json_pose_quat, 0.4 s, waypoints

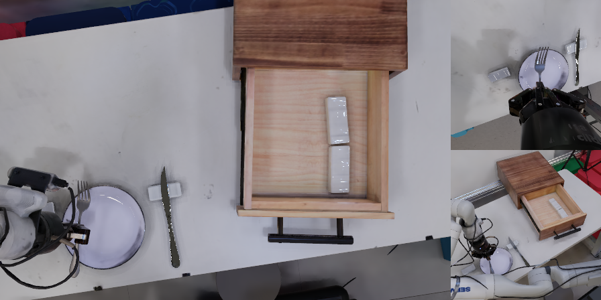R 239 346 98, -3 -16 -99, 11 -98 16, 6. Camera 418 83 1003, 7 2 -100, 27 -96 0
{"arm": {"position": [0.239, 0.346, 0.098], "rotation": [0.079, 0.995, 0.056, -0.018], "gripper": 0.006}}

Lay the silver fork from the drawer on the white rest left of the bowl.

{"arm": {"position": [0.202, 0.413, 0.080], "rotation": [0.089, 0.983, 0.160, -0.003], "gripper": 0.000}}
